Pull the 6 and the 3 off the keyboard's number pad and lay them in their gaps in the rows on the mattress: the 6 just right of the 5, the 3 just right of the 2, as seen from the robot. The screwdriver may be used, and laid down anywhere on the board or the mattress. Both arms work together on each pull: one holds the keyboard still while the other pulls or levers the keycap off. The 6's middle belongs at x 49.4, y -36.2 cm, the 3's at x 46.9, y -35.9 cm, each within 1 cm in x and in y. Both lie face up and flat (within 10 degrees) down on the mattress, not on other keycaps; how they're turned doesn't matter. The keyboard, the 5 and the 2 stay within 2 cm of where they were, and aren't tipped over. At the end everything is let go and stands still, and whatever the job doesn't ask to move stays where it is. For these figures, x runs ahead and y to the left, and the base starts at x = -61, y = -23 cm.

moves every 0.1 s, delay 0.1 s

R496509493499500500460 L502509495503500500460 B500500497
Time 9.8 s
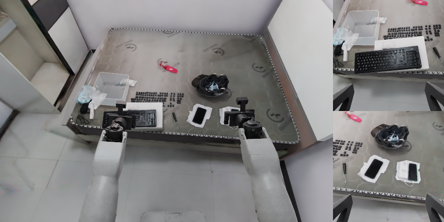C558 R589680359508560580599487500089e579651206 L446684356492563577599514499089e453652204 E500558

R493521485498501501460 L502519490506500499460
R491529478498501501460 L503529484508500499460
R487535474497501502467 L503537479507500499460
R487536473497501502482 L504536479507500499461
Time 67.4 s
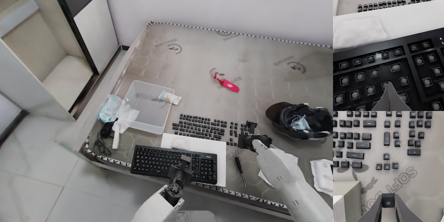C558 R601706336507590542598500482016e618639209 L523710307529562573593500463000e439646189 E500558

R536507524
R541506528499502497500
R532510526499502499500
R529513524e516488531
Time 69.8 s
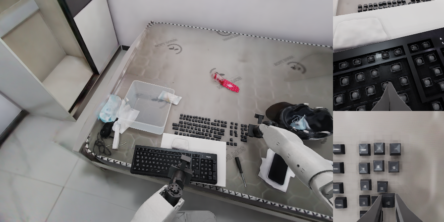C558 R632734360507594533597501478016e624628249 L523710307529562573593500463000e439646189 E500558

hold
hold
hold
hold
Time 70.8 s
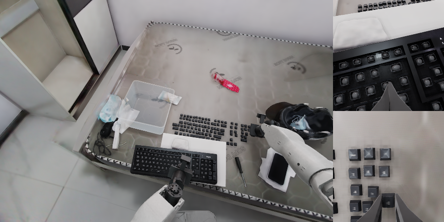C558 R635734362508594534597500477016e623627251 L523710307529562573593500463000e439646189 E500558

R499507502
R500506503
R501507503
R502506502
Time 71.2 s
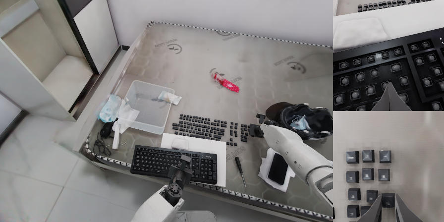C558 R636737363508594534597500477016e621627253 L523710307529562573593500463000e439646189 E500558

R499507502
R498509500
R497508500
R496506500
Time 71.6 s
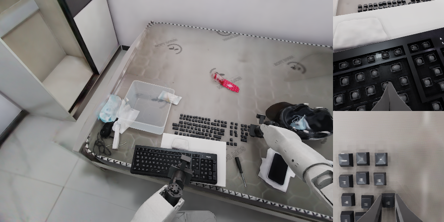C558 R637739363508594534597500477016e620627255 L523710307529562573593500463000e439646189 E500558

R497503500
R498502500
R499502500
R499502499
R498502500
R499502499
R500502500
R500502499
R499502500
R500502499
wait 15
R498502501
R497503501
R495503501
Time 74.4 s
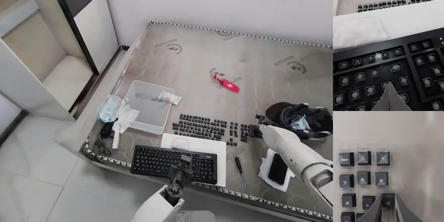C558 R636739363508594534597500477016e619627256 L523710307529562573593500463000e439646189 E500558

R493503502
R495503502
R496503501
R498502502
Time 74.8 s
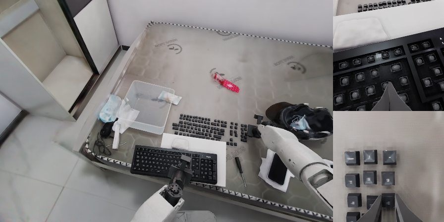C558 R634740363507594534597501477016e618628256 L523710307529562573593500463000e439646189 E500558

hold
hold
hold
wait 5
R502500499500501500514
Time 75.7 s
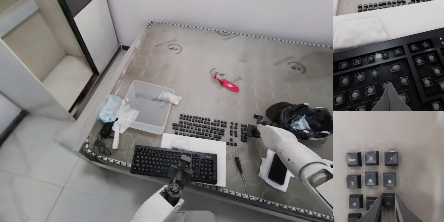C558 R634740364507594534597501477016e618628256 L523710307529562573593500463000e439646189 E500558

R504500498500501500506
R505501497
R504500498
R505496497
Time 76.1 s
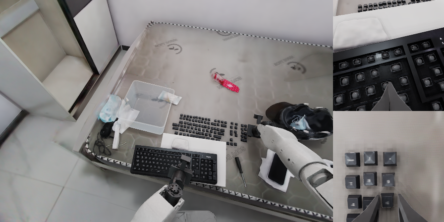C558 R634739364508594534597500477022e619628256 L523710307529562573593500463000e439646189 E500558

R506493498
R505489495
R503486493
R501482491
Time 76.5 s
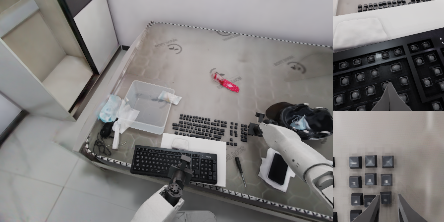C558 R635735364508593535597500477022e621627254 L523710307529562573593500463000e439646189 E500558

R502480490
R502489492
R503499494
R502503496
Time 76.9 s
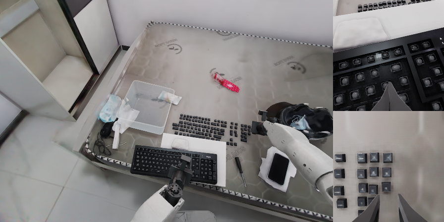C558 R636727363508593535597500477022e627626248 L523710307529562573593500463000e439646189 E500558

R500503497
R500503497
R500502499
hold
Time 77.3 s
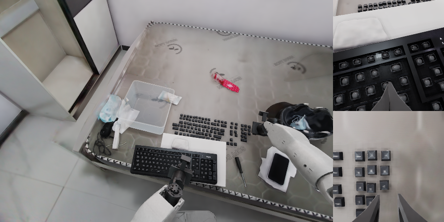C558 R636728362508594534597500477022e628626247 L523710307529562573593500463000e439646189 E500558

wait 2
R492494494501499500500
R484486487
R470481476502498500500
R467478467502498499500
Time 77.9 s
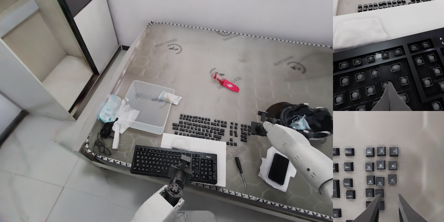C558 R629722358508593536597500477022e630627240 L523710307529562573593500463000e439646189 E500558

R466482466502497500500
R469488469501497500500e516496470
R473490474e514495478
R487493485501499499500
